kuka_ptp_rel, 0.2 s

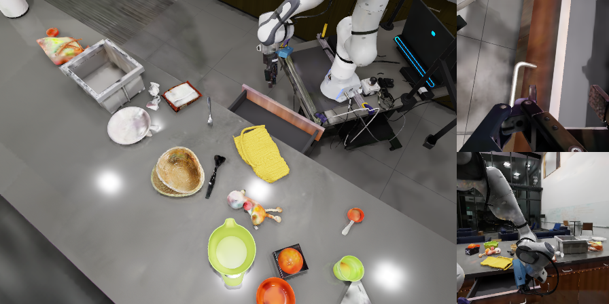R joints -3 3 -26 -152 44 127 -28, 336 -69 22, 2 59 -81, 60 64 48, 61. Camera 809 853 1235, -11 -44 -89, -96 26 -2

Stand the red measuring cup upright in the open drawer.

PTP_REL {A1 2.28, A2 -6.15, A3 3.78, A4 -2.48, A5 -2.82, A6 0.88, A7 5.24}
GRIP(88.2)
